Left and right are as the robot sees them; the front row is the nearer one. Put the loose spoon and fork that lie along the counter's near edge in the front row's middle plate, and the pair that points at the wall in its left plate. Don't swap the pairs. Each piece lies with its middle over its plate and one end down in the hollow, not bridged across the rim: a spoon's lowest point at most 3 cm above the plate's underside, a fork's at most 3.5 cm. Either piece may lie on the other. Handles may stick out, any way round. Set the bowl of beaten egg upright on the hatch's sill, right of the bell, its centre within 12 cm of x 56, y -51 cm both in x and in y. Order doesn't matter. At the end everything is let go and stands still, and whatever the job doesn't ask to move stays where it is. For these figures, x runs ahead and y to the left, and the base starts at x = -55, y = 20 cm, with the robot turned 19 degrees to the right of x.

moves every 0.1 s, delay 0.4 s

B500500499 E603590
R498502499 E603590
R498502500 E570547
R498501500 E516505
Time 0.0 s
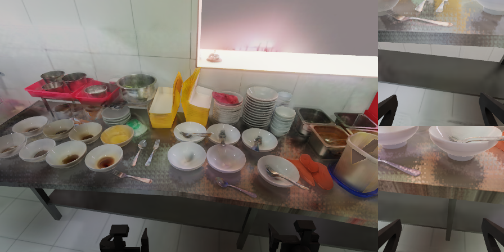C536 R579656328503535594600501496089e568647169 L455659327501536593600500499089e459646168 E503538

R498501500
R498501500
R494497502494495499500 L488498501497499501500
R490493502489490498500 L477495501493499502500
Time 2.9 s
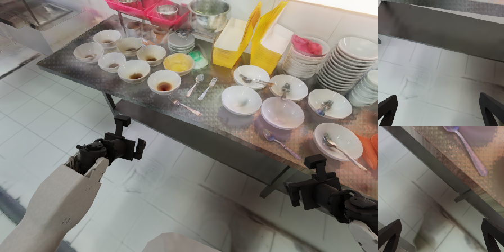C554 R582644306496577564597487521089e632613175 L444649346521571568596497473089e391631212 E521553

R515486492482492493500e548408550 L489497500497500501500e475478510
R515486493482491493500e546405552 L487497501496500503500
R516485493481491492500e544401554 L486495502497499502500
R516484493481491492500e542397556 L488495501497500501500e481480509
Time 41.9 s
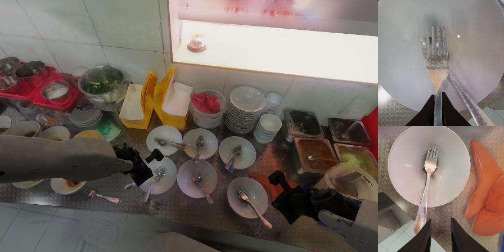C554 R575668293482594529583499555022e655583202 L458687323514599510562499421008e366575284 E521553

L499497502
L499497502
L499497502
L499497502
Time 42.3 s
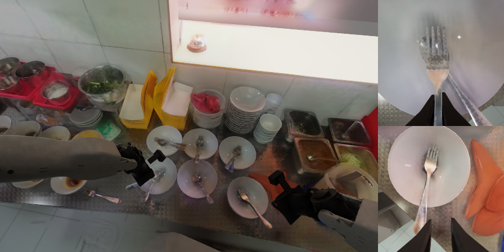C554 R575668293482594529583499555022e655583202 L459689324511599507562499421008e368577285 E521553

L499497502
L499497501
L500498501
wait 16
L501505501
L502511503
L503513503500500501493
L505511501
L504507499
L502505498
L501503499500500500515
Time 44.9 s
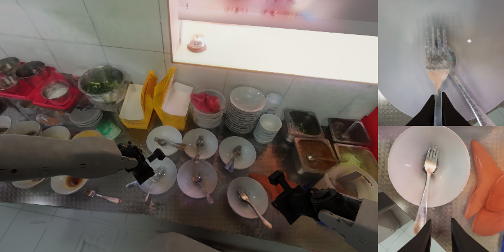C554 R575668293482594529583499555022e655583202 L459691326510599508562500422008e369578285 E521553

L501501498500500500515
L502500498500500500513
L501500498
L501500498
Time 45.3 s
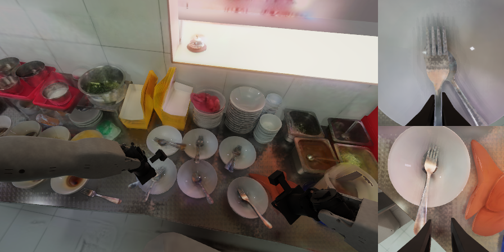C554 R575668293482594529583499555022e655583202 L460694327510599508562500422009e370580286 E521553

L502500498
L501500498
L501477498503501496500
L499454499505501494500
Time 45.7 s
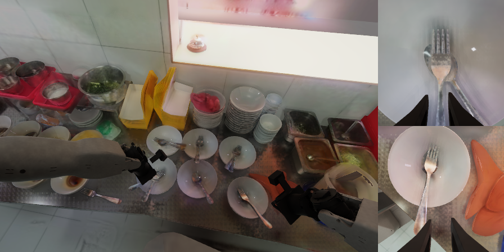C554 R575668293482594529583499555022e655583202 L459694327510599508562500422022e370581286 E521553

L483454495504507495500
L465467498504512498500
L467483499503509501500
L467494493501510502500
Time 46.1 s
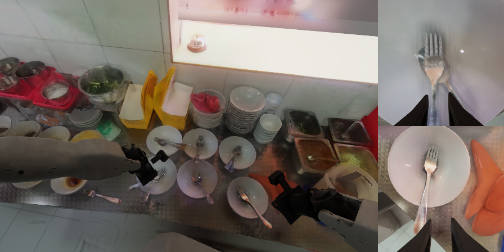C554 R575668293482594529583499555022e655583202 L461693326512599509562499421022e370580286 E521553

L469499490500514502500
L474500492500510502500
L468500493500510502500
L466500492500514502500
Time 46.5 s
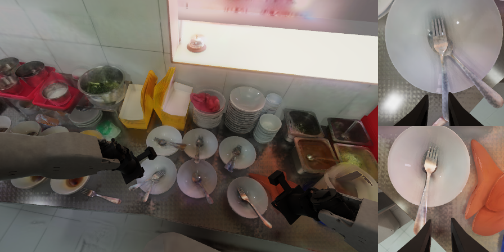C554 R575668293482594529583499555022e655583202 L452679323519598511549500413022e361564279 E521553

L472500495501510502500
L468501493500510503500
L467501490500514502500
L473500493500511502500
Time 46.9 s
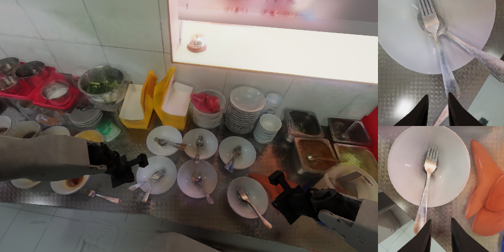C554 R575668293482594529583499555022e655583202 L444680319520598506532500405022e359559275 E521553

L467500491500510502509
L465501491500514502509
L472500493500510502506
L470500492500509503500
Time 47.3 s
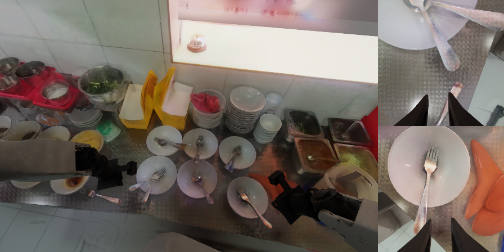C554 R575668293482594529583499555022e655583202 L433682316519598503514501401022e357553271 E521553

L473500492500511501500
L473500492500511501500
L479499496500505502500
L483498497500505502500
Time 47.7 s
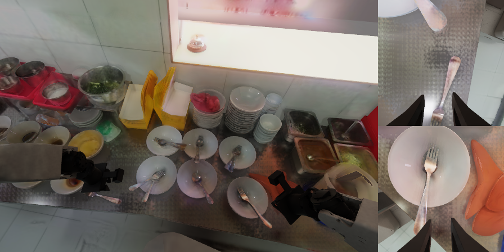C554 R575668293482594529583499555022e655583202 L422683313517598500498501400030e355548268 E521553

L486498496500506501500
L486499496500506501500
L485498498500504501500
L487498498500503501500
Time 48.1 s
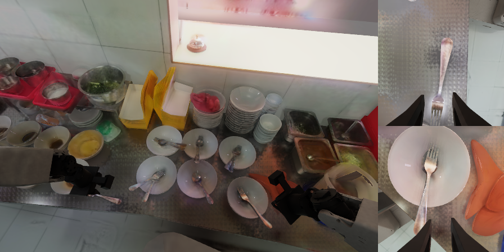C554 R575668293482594529583499555022e655583202 L415683310516599498485501401031e354545266 E521553

L489498498500503501500
L489498498500503501500
L489499498500503501500
L490499498
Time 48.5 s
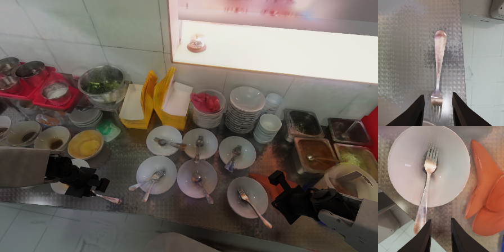C554 R575668293482594529583499555022e655583202 L411684309516599497478501402031e354543266 E521553

L493498499
L496497500
L497497501
L497497501
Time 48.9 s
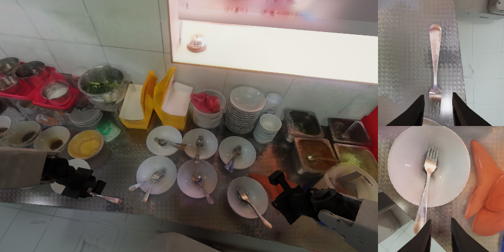C554 R575668293482594529583499555022e655583202 L409684308516599496474500403031e354542265 E521553

L498497501
L498498500
hold
hold
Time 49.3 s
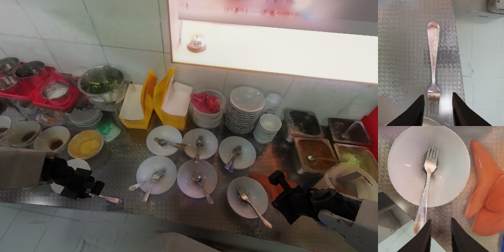C554 R575668293482594529583499555022e655583202 L408684307515599496474500404031e354542265 E521553

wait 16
L500498500
L498512506500501500500
L496526511
L498524509
L507525503499501499500
L508524502
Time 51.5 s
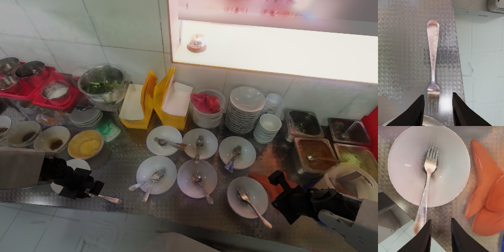C554 R575668293482594529583499555022e655583202 L406684308515599496474500404031e354542265 E521553

L502525505
L505515501
L507512499
L506511500
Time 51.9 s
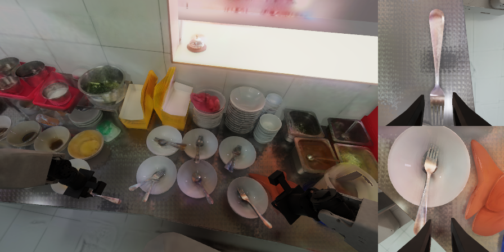C554 R575668293482594529583499555022e655583202 L405694311514599496473500404031e355549268 E521553

L503512500
L505511499
L506509499
L505508499
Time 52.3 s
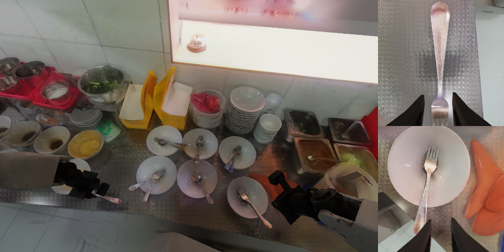C554 R575668293482594529583499555022e655583202 L406700312514599496473500404031e356555271 E521553

L505507499
L505507500
L505506500
L504503500
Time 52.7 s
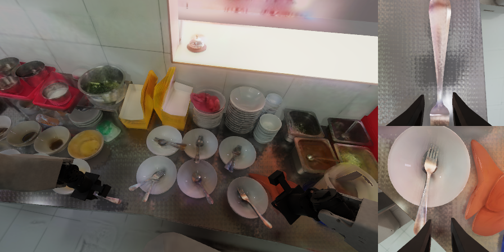C554 R575668293482594529583499555022e655583202 L405704312514599496473500404031e357558272 E521553

L503501499
L503499500
L503499500
L503499500
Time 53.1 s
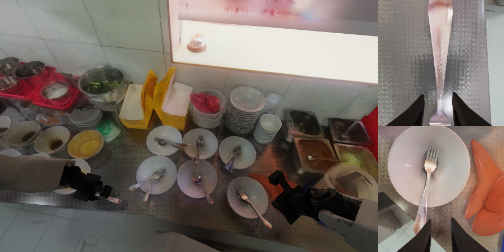C554 R575668293482594529583499555022e655583202 L406707312514599496473500404031e358560273 E521553

L503499500
L503499500
L502499500
hold
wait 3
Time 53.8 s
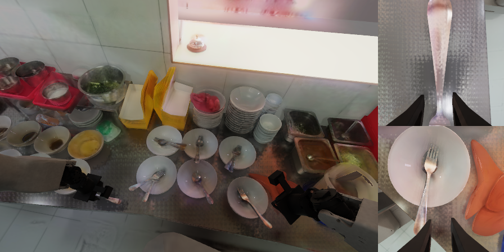C554 R575668293482594529583499555022e655583202 L406707311514599496473500404031e358561273 E521553

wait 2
L504501499
L507504498
L506504498499501500469
L503501498499501500469
L500500500500500500500 B500500500
L500500500500500500509
L500500499500500500509
L500500499500500500508
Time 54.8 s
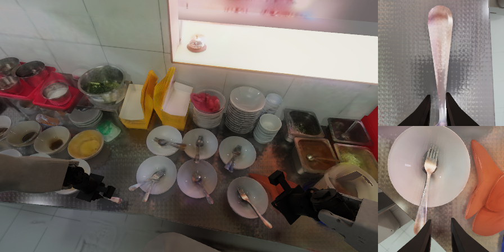C554 R575668293482594529583499555022e655583202 L409708312515599497472501404017e358562273 E521553

hold
hold
hold
L499499499500500500484
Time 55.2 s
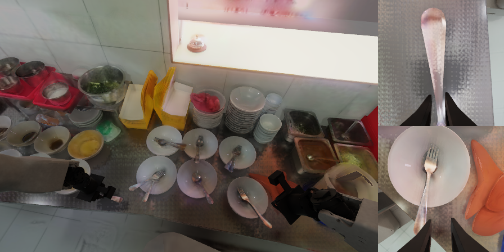C554 R575668293482594529583499555022e655583202 L409708311515599496472500404015e358562273 E521553

L499499499500500500484
L499499498499500501492
L499499498499500501492
L499498499499500500492
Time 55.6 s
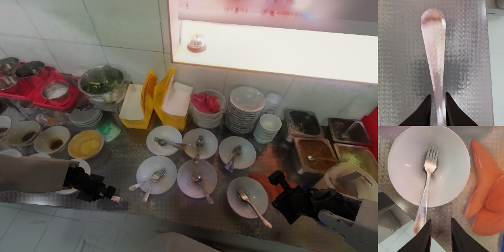C554 R575668293482594529583499555022e655583202 L409708312515599496472501404012e358562273 E521553

L511482490
L522466481
L521448486
L504440498
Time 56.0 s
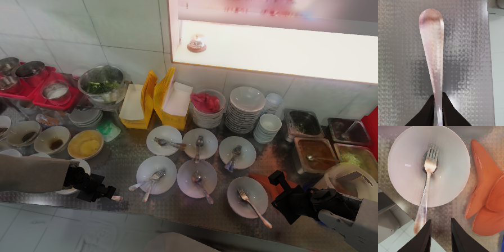C554 R575668293482594529583499555022e655583202 L409708312515599496472501404009e358562273 E521553

L498437511503499501492
L503437513503499500492
L520458510501501498492
L532477510
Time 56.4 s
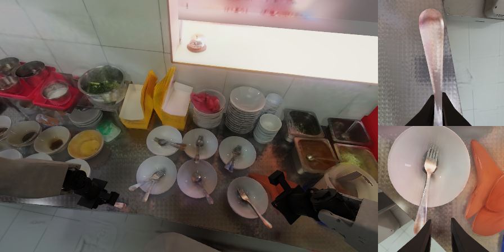C554 R575668293482594529583499555022e655583202 L417696302516598492471497404009e356555270 E521553

L540489509501502497492
L546493507500502495492
L544495508500502496492
L542496510500502497492
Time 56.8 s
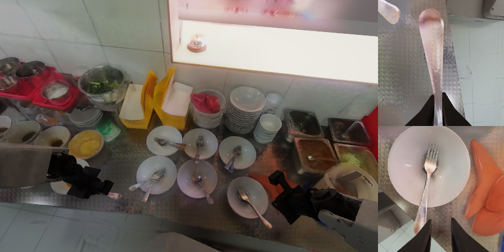C554 R575668293482594529583499555022e655583202 L419678306515599494471498404009e354542266 E521553

L529496507500501497492
L529496507500501497492
L533496508500501497492
L540496509500502497492
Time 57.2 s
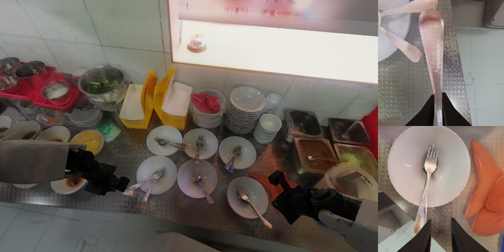C554 R575668293482594529583499555022e655583202 L432677308518598492469498405009e355548269 E521553

L532496508501502496492
L531496507501502497492
L532495508500501498492
L538496510500501497492
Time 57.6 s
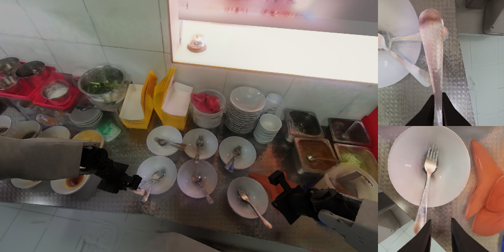C554 R575668293482594529583499555022e655583202 L444677309520597490467497406009e358556274 E521553

L533495508501502496492
L530496507501502497492
L531496508500501498492
L538496510500501497492e515530510
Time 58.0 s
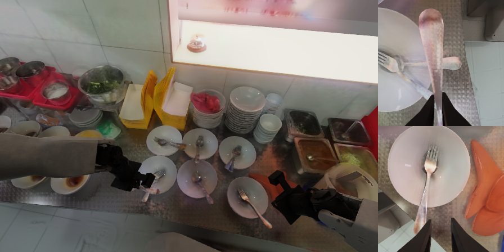C554 R575668293482594529583499555022e655583202 L456677311523597489465497406009e361564278 E521553

L532495508501502496492e511524506
L531498504500502497492e512524506
L532504497497501498492
L539500502498501497492
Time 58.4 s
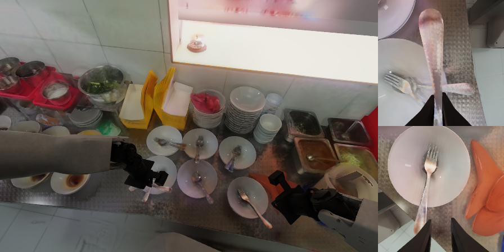C554 R575668293482594529583499555022e655583202 L467676313525596488463498407009e365572283 E521553

L531495508501501497492
L530493510502501497492
L532495509500501498492
L538496511500502497492
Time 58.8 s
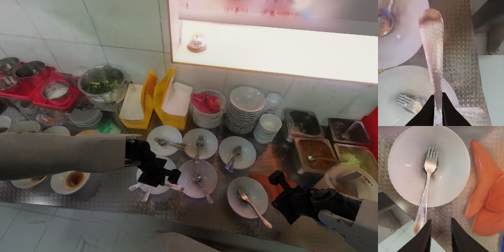C554 R575668293482594529583499555022e655583202 L479677313528595485461497408009e370581286 E521553

L532494507501502496492
L531494506501501497492
L532495508500501498492
L538496511500501497492
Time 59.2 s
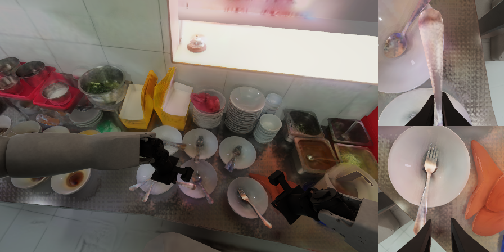C554 R575668293482594529583499555022e655583202 L488677315529594484460497408009e376588289 E521553

L532493507501502496492e520517507
L530496506500501496492e519517505
L531501507499501496492
L533505506498501496492
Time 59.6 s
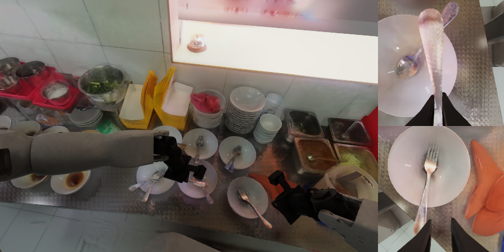C554 R575668293482594529583499555022e655583202 L502677317532593483458497409009e384596294 E521553

L529500503499502496492
L518503503499501495492
L509509504499500494492
L502514506498499495492
